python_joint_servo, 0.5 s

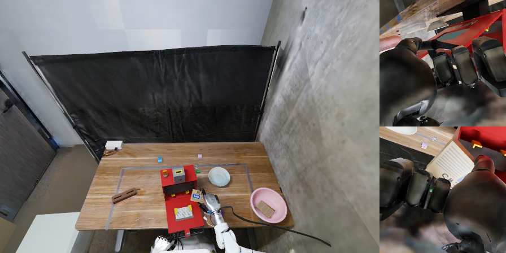R joints -70 -71 -42 -157 -43 -60 -20, 410 -114 205, 57 45 -69, -82 25 -51, 65, tips -3 -121 247, -4 -201 248, 13 -140 144, 30 -147 140, 45 -146 122. L joints 110 21 6 -110 92 -20 55, 223 47 72, 53 -66 -53, 72 3 69, 13, tips -36 147 235, -37 168 234, -17 145 148, 0 151 137, 18 158 128. Camera -85 -9 1340, 71 -4 -71, -5 -100 1
right.servo_j([-1.229, -1.243, -0.739, -2.739, -0.750, -1.039, -0.356])
right.gripper.move(0.065)
right.move_thumb(-0.003, -0.121, 0.247)
right.move_index(-0.004, -0.201, 0.248)
right.move_middle(0.013, -0.140, 0.144)
right.move_ring(0.030, -0.147, 0.140)
right.move_little(0.045, -0.146, 0.122)
left.servo_j([1.917, 0.374, 0.108, -1.922, 1.603, -0.356, 0.960])
left.gripper.move(0.013)
left.move_thumb(-0.036, 0.147, 0.235)
left.move_index(-0.037, 0.168, 0.234)
left.move_middle(-0.017, 0.145, 0.148)
left.move_ring(0.000, 0.151, 0.137)
left.move_little(0.018, 0.158, 0.128)

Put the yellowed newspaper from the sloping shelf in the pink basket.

right.servo_j([-1.900, -1.210, -0.064, -2.876, -0.435, -1.015, -0.545])
right.gripper.move(0.021)
left.servo_j([1.916, 0.369, 0.108, -1.921, 1.603, -0.351, 0.964])
left.gripper.move(0.000)
